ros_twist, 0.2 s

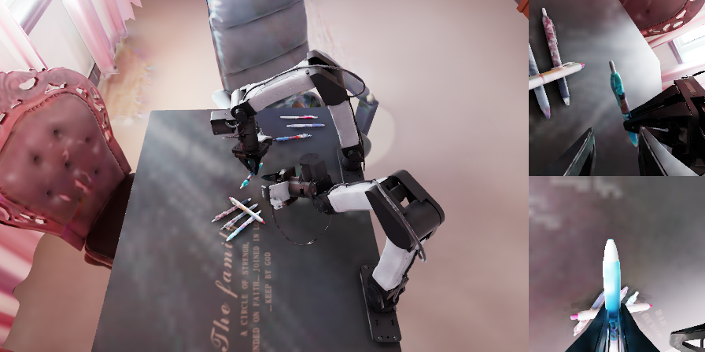R 337 -173 81, -11 37 -92, -88 39 27, 10. L 298 -99 112, 80 -41 -43, 11 -61 78, 37. Camera 316 455 948, -1 -57 -82, -100 2 0

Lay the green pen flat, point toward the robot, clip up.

right_twist: {linear: {x: -0.022, y: -0.034, z: 0.003}, angular: {x: 0.10, y: 0.05, z: -0.11}}
right_gripper: {position: 0.004}
left_twist: {linear: {x: 0.013, y: -0.048, z: -0.029}, angular: {x: -0.10, y: -0.04, z: 0.05}}
left_gripper: {position: 0.036}
